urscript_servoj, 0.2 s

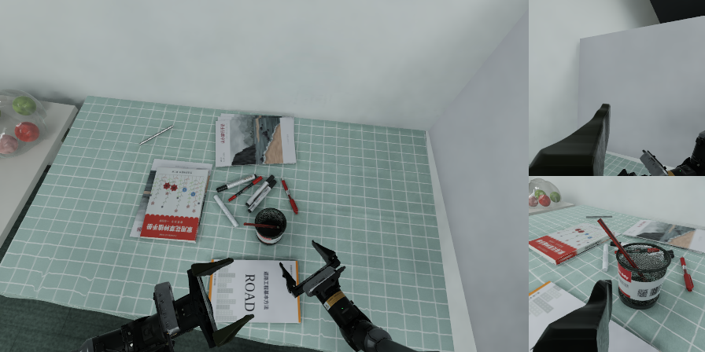R joints 38 85 -13 -4 -58 1, 274 -80 136, 75 63 -21, 64 -77 0, 99. L joints -60 49 -20 2 -48 1, 142 55 355, 44 -80 41, -88 -48 0, 99. Camera 59 8 962, 47 3 -88, 11 -99 2
servoj([0.6571, 1.4792, -0.2240, -0.0690, -1.0207, 0.0245]) # right
rq_move(1) # right
servoj([-1.0485, 0.8618, -0.3512, 0.0385, -0.8397, 0.0197]) # left
rq_move(2) # left

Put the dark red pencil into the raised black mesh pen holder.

servoj([0.6569, 1.4596, -0.2218, -0.0708, -0.9792, 0.0291]) # right
rq_move(0) # right
rq_move(0) # left
